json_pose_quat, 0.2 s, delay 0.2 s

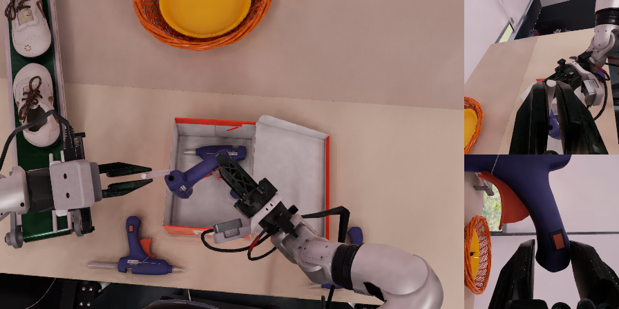R 318 20 236, 59 79 17, -16 -10 98, 27. L 239 102 389, 37 -87 -33, -91 -27 -30, 6. Camera 78 -32 1002, 32 5 -95, 14 -99 0
{"right": {"position": [0.318, 0.020, 0.236], "rotation": [0.268, 0.184, 0.616, 0.718], "gripper": 0.027}, "left": {"position": [0.239, 0.102, 0.389], "rotation": [0.236, 0.598, -0.555, 0.528], "gripper": 0.006}}

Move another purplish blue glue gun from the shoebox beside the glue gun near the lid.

{"right": {"rotation": [0.268, 0.184, 0.616, 0.717], "gripper": 0.000}, "left": {"position": [0.237, 0.101, 0.379], "rotation": [0.240, 0.600, -0.552, 0.527], "gripper": 0.000}}
